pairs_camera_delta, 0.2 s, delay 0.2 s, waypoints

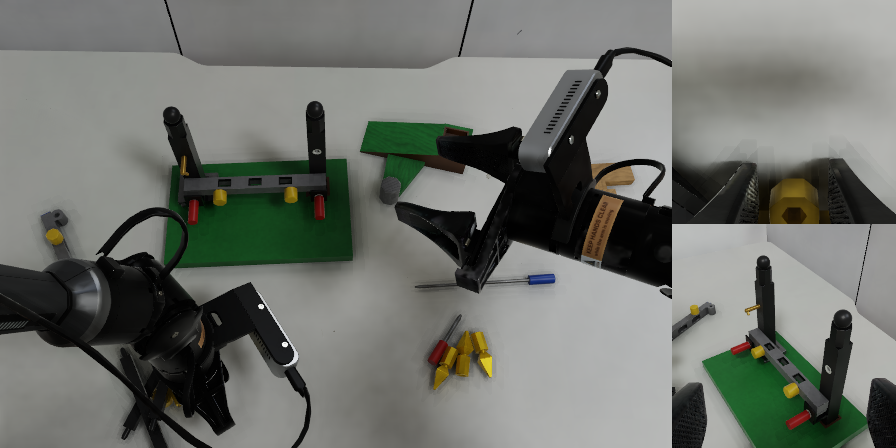R 83 -39 546, -83 -30 48, 50 -77 40, 69. L -149 163 688, -2 45 89, 53 76 -37, 29. Camera 700, 0 -47 -89

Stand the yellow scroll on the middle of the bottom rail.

R: position x=+0 y=+0 z=-1 rotation rx=-0.3 ry=+0.3 rz=-0.4 grip=+1 | L: position x=+0 y=-1 z=+0 rotation rx=+0.0 ry=-0.2 rz=+0.5 grip=-20
